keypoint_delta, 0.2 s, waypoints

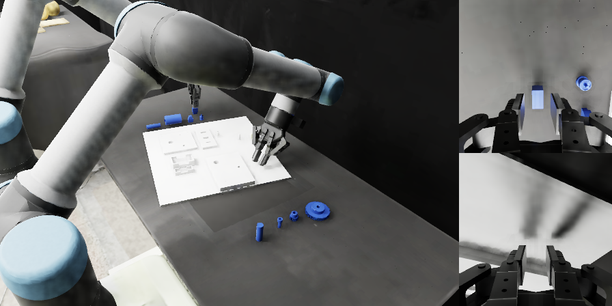R 93 625 866, -41 82 -40, 69 0 -72, 20. L -131 606 1203, 0 100 1, 32 1 -95, 26. Camera 660, 0 57 82, 100 0 0

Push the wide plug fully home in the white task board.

R500500500497500503503500497 L500506500501500495498500504
